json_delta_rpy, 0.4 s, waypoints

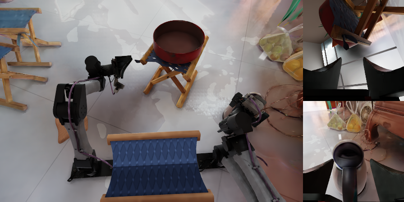R 179 -437 240, 55 -83 9, -84 -55 2, 86. L 475 100 267, 9 -99 4, 57 2 -82, 51. Camera -141 16 850, 52 -2 -85, -6 -100 -2

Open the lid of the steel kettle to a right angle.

{"right": {"position": {"x": 2.9, "y": 1.8, "z": 0.7}, "rotation": {"roll": -0.1, "pitch": -0.9, "yaw": 1.3}, "grip": 1.00}, "left": {"position": {"x": -0.1, "y": -0.1, "z": 0.1}, "grip": 0.60}}
